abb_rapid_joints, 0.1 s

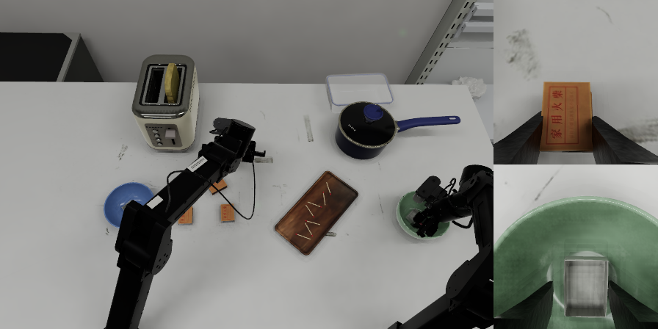R joints -28 108 83 -64 -12 -69, 324 -448 27, 14 18 -97, 66 -75 -4, 45. L joints -31 127 108 -27 -16 -13, 533 49 63, 68 -10 -73, -16 -99 -1, 37. Camera -14 23 902, 50 0 -87, 0 -100 1
T_ROB_R: MoveAbsJ [-28.4,108.3,83.3,-64.0,-12.4,-69.1], vmax, fine, tool0;
T_ROB_R: g_MoveTo 45.4;
T_ROB_L: MoveAbsJ [-30.8,127.4,108.1,-27.0,-16.4,-13.5], vmax, fine, tool0;
T_ROB_L: g_MoveTo 36.9;

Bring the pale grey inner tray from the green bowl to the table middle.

T_ROB_R: MoveAbsJ [-28.3,108.1,82.6,-62.4,-12.5,-69.5], vmax, fine, tool0;
T_ROB_R: g_MoveTo 45.6;
T_ROB_L: MoveAbsJ [-30.9,128.3,108.5,-26.8,-15.7,-13.5], vmax, fine, tool0;
T_ROB_L: g_MoveTo 34.2;
